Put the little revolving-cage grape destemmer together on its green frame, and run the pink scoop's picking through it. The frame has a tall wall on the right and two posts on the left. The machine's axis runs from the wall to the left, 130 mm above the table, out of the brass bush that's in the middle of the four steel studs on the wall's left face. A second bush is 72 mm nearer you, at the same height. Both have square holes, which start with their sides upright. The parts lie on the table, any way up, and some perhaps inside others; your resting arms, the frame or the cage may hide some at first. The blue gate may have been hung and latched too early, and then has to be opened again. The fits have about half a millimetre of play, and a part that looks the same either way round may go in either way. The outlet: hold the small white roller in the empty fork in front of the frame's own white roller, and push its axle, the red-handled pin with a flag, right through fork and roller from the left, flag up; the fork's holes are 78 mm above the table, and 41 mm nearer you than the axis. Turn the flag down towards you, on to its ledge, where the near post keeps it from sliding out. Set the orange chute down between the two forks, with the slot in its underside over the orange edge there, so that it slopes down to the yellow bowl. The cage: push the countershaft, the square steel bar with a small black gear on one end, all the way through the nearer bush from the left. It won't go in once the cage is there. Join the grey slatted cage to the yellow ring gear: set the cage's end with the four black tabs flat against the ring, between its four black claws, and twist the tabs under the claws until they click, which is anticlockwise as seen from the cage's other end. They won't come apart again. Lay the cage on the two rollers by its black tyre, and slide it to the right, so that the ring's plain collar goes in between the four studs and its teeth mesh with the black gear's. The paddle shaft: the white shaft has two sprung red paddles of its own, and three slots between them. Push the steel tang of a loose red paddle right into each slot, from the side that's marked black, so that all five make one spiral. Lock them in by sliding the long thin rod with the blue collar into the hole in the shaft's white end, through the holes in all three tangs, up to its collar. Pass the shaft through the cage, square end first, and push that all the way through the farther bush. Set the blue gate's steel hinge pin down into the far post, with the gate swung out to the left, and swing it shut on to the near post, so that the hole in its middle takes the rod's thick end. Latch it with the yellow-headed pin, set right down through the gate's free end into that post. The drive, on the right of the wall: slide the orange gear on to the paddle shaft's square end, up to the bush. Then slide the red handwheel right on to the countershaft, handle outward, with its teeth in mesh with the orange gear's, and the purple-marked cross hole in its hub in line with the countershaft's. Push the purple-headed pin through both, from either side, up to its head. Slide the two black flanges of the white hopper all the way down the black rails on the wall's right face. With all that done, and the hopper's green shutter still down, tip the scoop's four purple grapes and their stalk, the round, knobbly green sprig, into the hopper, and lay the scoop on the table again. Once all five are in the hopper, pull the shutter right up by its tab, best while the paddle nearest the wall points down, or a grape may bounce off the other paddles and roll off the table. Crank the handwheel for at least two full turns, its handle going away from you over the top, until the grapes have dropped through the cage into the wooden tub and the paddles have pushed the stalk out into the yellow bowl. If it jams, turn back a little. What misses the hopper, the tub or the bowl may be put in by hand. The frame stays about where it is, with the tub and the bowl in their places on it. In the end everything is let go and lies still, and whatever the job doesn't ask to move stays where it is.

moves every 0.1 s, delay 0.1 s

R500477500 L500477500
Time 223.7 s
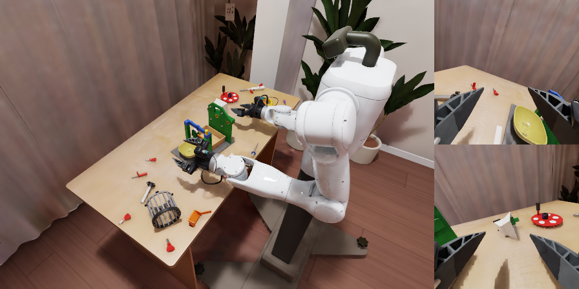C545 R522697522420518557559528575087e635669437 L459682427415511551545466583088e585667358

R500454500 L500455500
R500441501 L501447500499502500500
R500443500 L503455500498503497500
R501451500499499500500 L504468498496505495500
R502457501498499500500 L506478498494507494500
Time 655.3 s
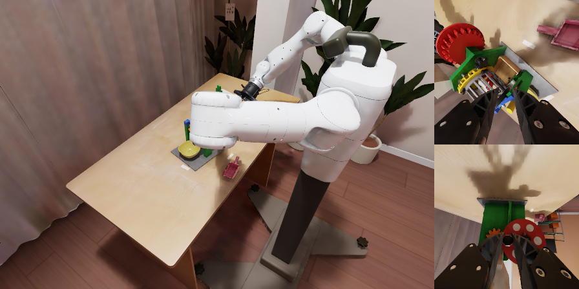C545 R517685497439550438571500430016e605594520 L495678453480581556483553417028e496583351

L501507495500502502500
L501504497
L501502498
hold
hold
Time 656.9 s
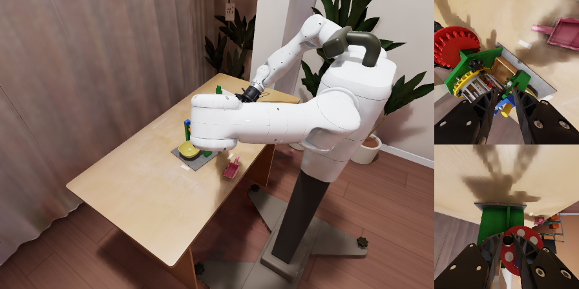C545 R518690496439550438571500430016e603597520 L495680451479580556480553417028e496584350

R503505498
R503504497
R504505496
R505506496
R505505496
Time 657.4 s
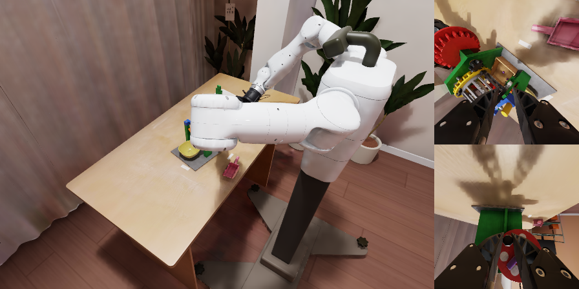C545 R520693495439550438572500430016e603598520 L495680451479580556480553417028e496584350

R505505495
R504504497
R505503496
R505503496
R506503495
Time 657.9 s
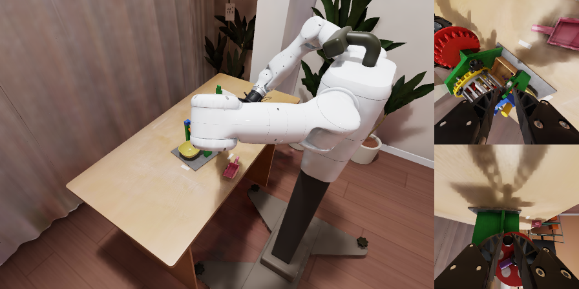C545 R522695493439550438571500430016e604598520 L495680451479580556480553417028e496584350

R506502495
R507502495
R504501497
R505501497
R505500496
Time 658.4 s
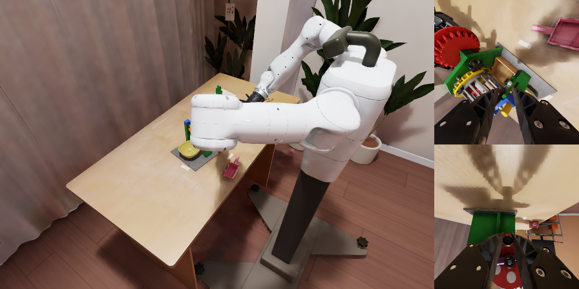C545 R524695491439550438571500430016e605598520 L495680451479580556480553417028e496584350

R507500494
R506499495
R506499495
R504500497
R504499497
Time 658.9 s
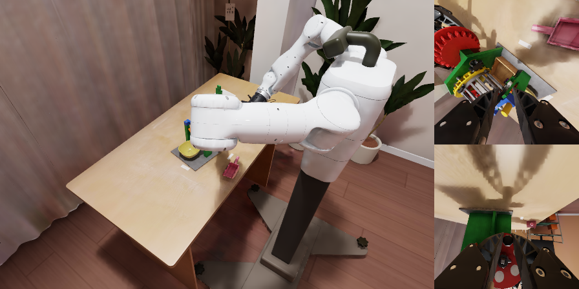C545 R526695488439550438572500430016e606597520 L495680451479580556480553417028e496584350

R505498496
R506497495
R505497496
R505497496
R504498497
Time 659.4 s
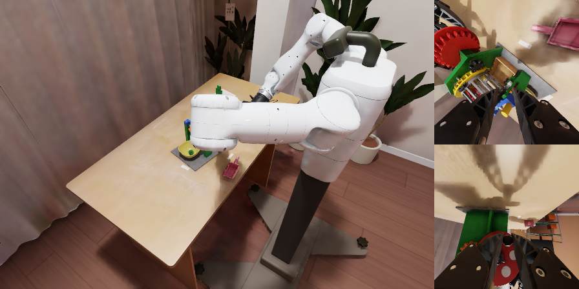C545 R529694486439550438572500430016e608595521 L495680451479580556480553417028e496584350

R503497497
R504496497
R504495497
R504494497
R504494497
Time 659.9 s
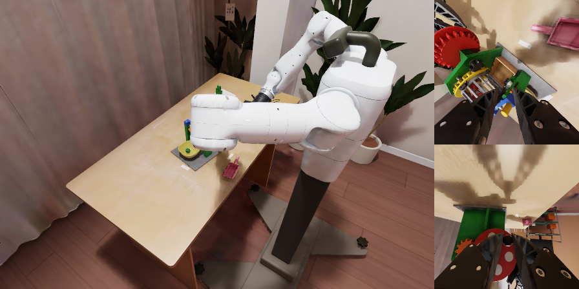C545 R530692485440550438572500430016e610594521 L495680451479580556480553417028e496584350

R503496498
R502496499
R502495498
R502493498
R502493498
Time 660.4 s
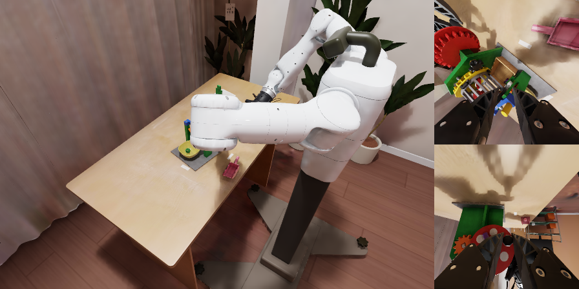C545 R532690483440550438572500430016e613592521 L495680451479580556480553417028e496584350

R502493498
R502495499
R501495500
R501494500
R501492500
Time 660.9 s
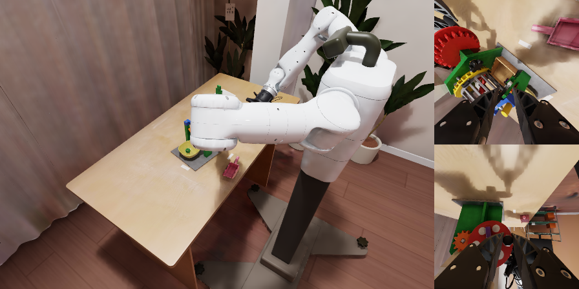C545 R532687483440550438572500430016e615590521 L495680451479580556480553417028e496584350

R500492500
R500492500
R500495500
R499495501
R499493501
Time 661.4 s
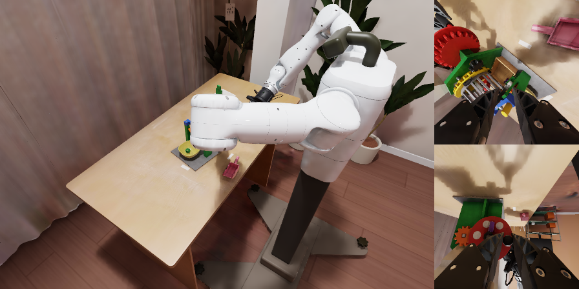C545 R532684483440550438572500430016e617588521 L495680451479580556480553417028e496584350

R498492502
R498492502
R498492502
R498494502
R498495502
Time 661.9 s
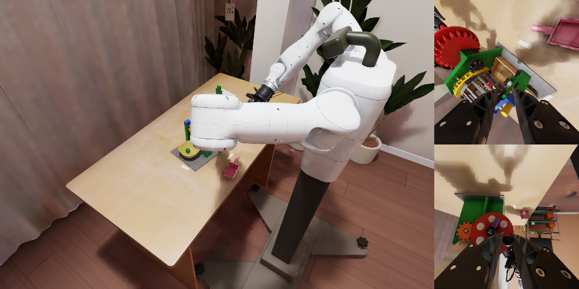C545 R532681483440550438572500430016e618586520 L495680451479580556480553417028e496584350

R497494503
R496493504
R496493504
R495492504
R496494503
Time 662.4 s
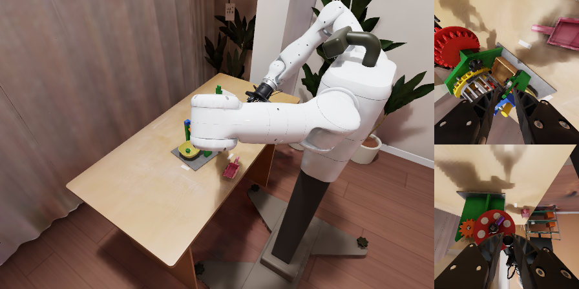C545 R531679484440550438572499430016e618585520 L495680451479580556480553417028e496584350

R495495504
R494495505
R494494506
R493494506
R493494506
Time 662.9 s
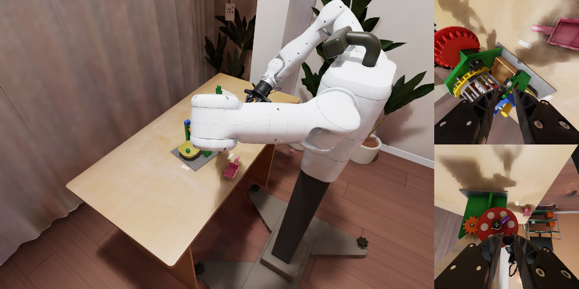C545 R529676486440550437572499430016e618584520 L495680451479580556480553417028e496584350

R495496504
R495497505
R493497506
R492497507
R492498507
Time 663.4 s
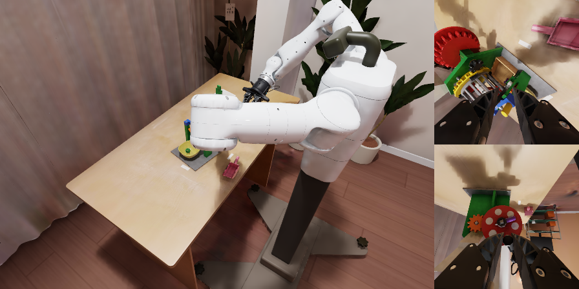C545 R527675488440550438572500431016e617584520 L495680451479580556480553417028e496584350

R493498506
R495499504
R496500504
R494501505
R493501506
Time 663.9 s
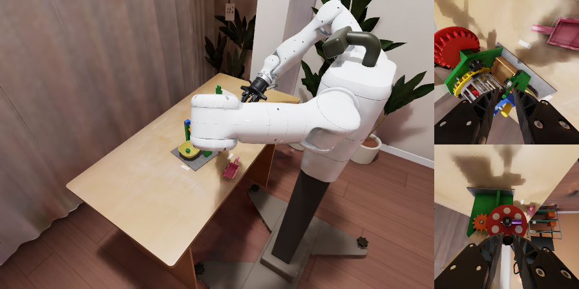C545 R525674490440550438572500430016e615585520 L495680451479580556480553417028e496584350

R494502505
R494502505
R497501503
hold
hold
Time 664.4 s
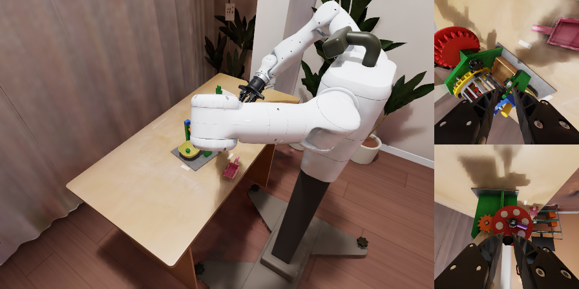C545 R523675492440550438572500430016e613585520 L495680451479580556480553417028e496583350

hold
hold
L498490505493503498500
L495479510486505496500
L488467518485506498500
L489468517484506498500
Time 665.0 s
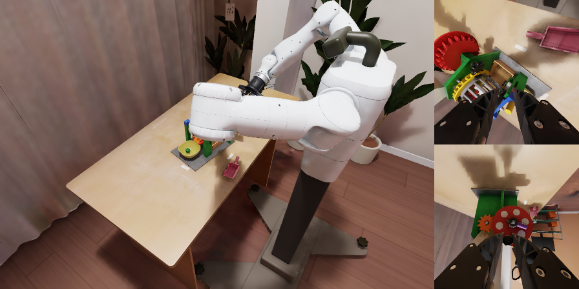C545 R523675492440550438572500430016e613585520 L495675453488590542478538410028e497578357

L488473519484506497500
L487477521485506497500
L488486519489504499500
L492493515493502500500
L496499509495502499500
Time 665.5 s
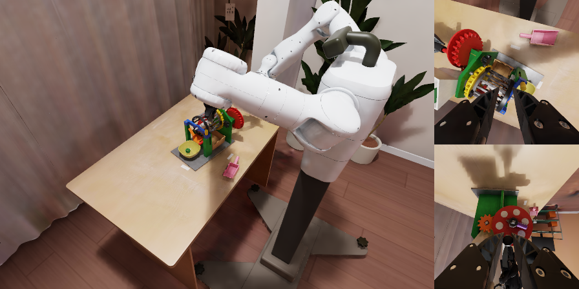C545 R523675492440550438572500430016e613585520 L491666459495598520471518406028e499571373

L496499509496502498500e500506515
L496499508496501498500
L497499509496501499500
L497499508496501499500
L498499506
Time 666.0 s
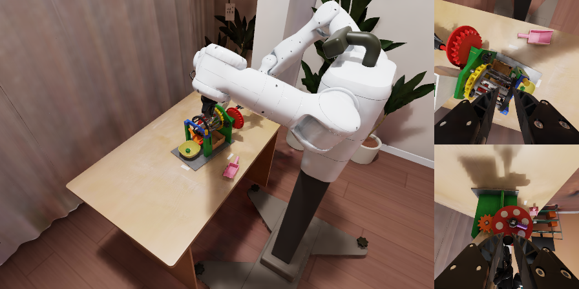C545 R523675492440550438572500430016e613585520 L489666463498599512469511406028e499573381

L499500503
hold
hold
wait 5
R495504504
R491507508
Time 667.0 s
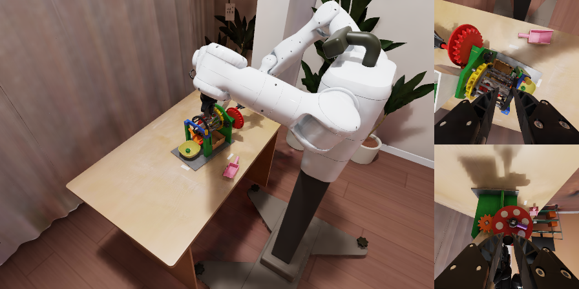C545 R522675493439550438571500430016e613586520 L488666464498599511469510406028e499573383

R491510508
R492511507
R494513506
R495515505
R497516503
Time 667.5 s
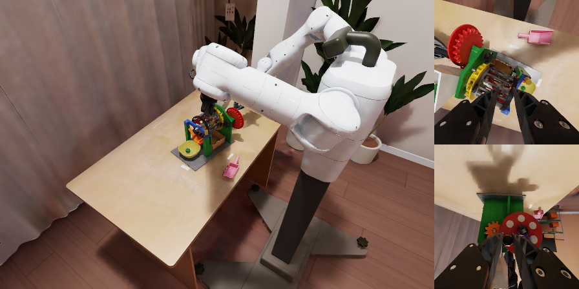C545 R518681497439550438571500430016e607590520 L488666464498599511469510406028e499573383

R498517501
R501517499
R503517497
R505515495
R506515494
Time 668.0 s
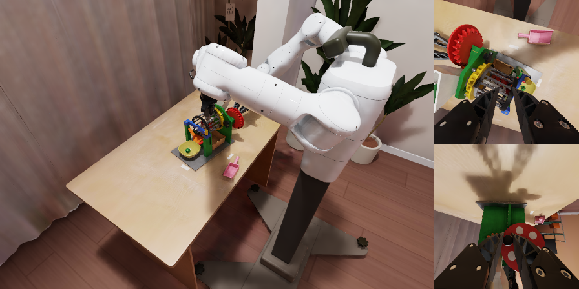C545 R518690496439550438571500430016e603596520 L488666464498599511469510406028e499573383

R508513492
R510513491
R512510489
R513508488
R514504488
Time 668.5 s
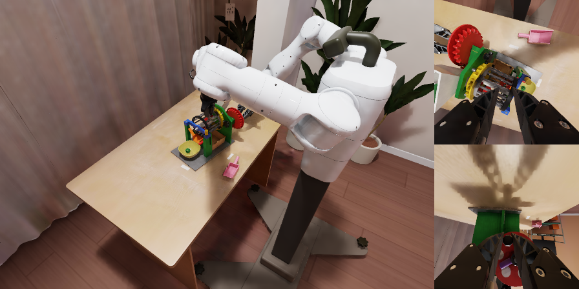C545 R522695493439550439571500430016e603598520 L488666464498599511469510406028e499573383

R514502487
R514499487
R514496487
R513493488
R512490489
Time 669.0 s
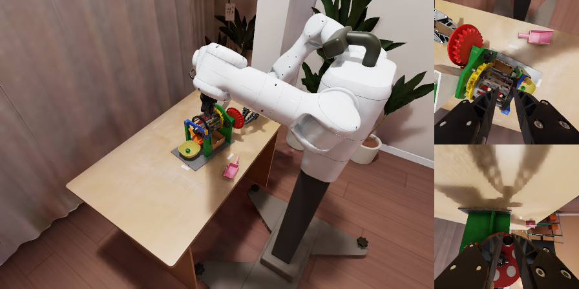C545 R528695487439550439571500430016e607595520 L488666464498599511469510406028e499573383

R510488491
R509486492
R507485494
R505483495
R503482498
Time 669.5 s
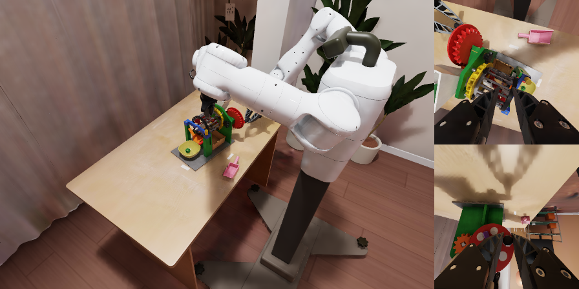C545 R532689483439550438571500430016e613590521 L488666464498599511469510406028e499573383

R501482499
R498482501
R497482503
R494483506
R493485507
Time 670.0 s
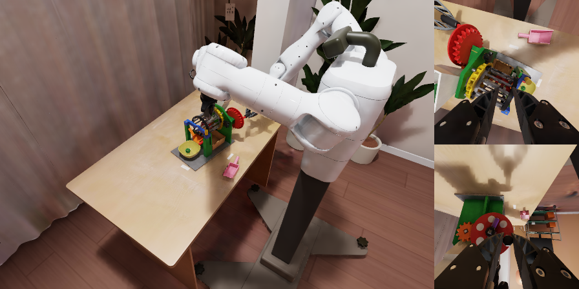C545 R532680483440550438571499430016e617585520 L488666464498599511469510406028e499573383

R491487509
R489487511
R487491512
R487493512
R487497512
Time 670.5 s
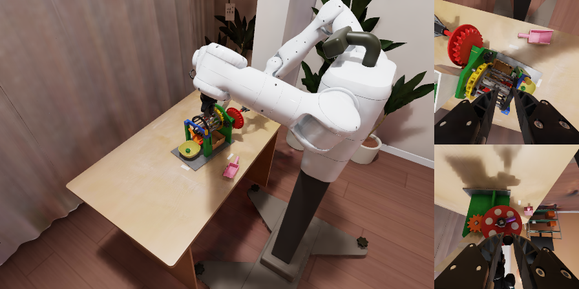C545 R526675489439550438571500430016e616584520 L488666464498599511469510406028e499573383

R488500511
R488504511
R489506510
R490509509
R491510508
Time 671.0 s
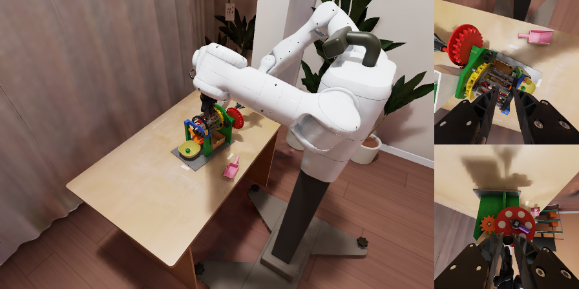C545 R520677494439550438571500430016e610587520 L488666464498599511469510406028e499573383

R493512507
R494514505
R496515504
R497516502
R499510501
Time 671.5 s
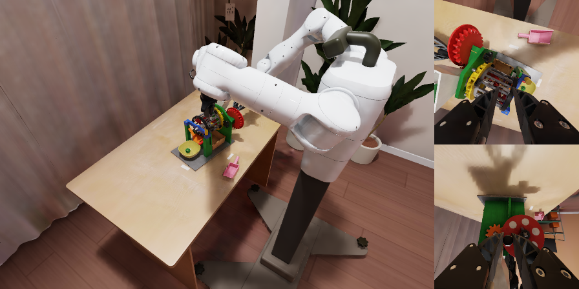C545 R518683497439550438571500430016e605591520 L488666464498599511469510406028e499573383

R500509500
R501509499
R501510499
R501506499
R501505499
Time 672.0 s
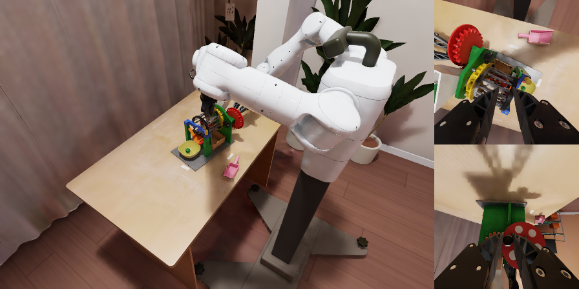C545 R518688497439550438571500430016e603595519 L488666464498599511469510406028e499573383

R502506498
R503507498
R503507497
R503506498
R502503499
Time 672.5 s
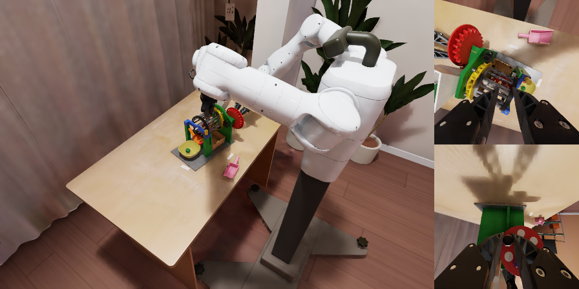C545 R518690496439550438571500430016e602596519 L488666464498599511469510406028e499573383

hold
hold
hold
R501501500500499500516
R501501500500499500516
R501500499500500500513
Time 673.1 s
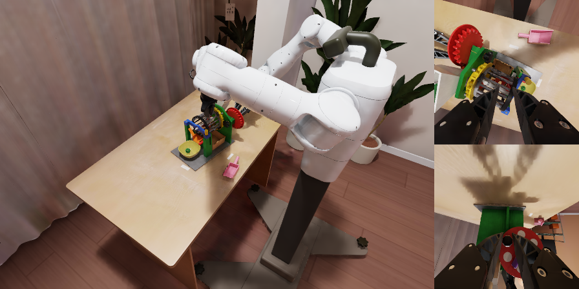C545 R519691496439550438571500430028e602597519 L488666464498599511469510406028e499573383

hold
hold
hold
hold
R504496505
R509492510
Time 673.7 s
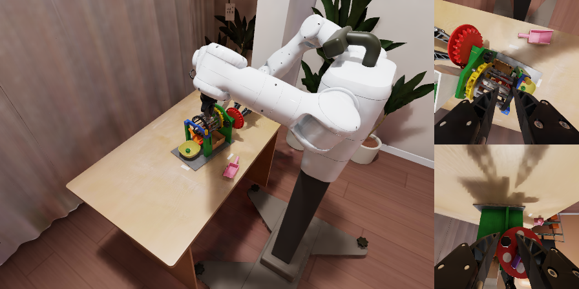C545 R519691496440550438572500430031e603597519 L488666464498599511469510406028e499573383

R513489514
R514489514
R512490513
R514487515
R518483519
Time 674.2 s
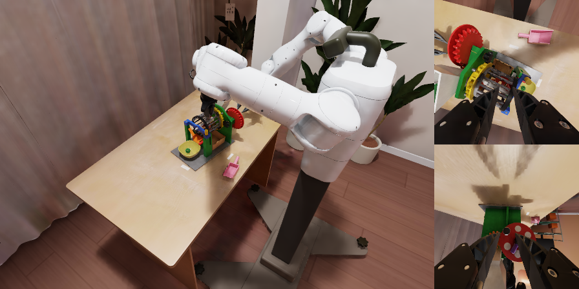C545 R526685503440550438572500430031e609594521 L488666464498599511469510406028e499573383

R511489514
R503497505
hold
hold
hold
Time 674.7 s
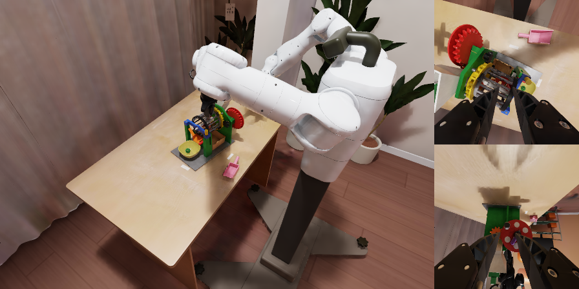C545 R529682507439550438572500430031e613592521 L488666464498599511469510406028e499573383

hold
hold
hold
hold
hold
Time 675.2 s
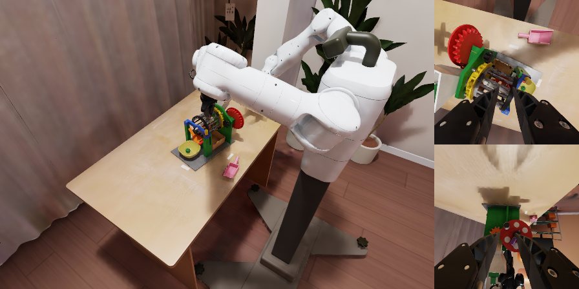C545 R529682507439550438572500430031e613592521 L488666464498599511469510406028e499573383

hold
hold
hold
hold
hold
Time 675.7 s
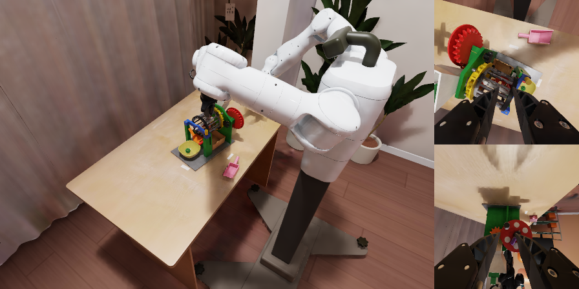C545 R529682507439550438572500430031e613592521 L488666464498599511469510406028e499573383

done
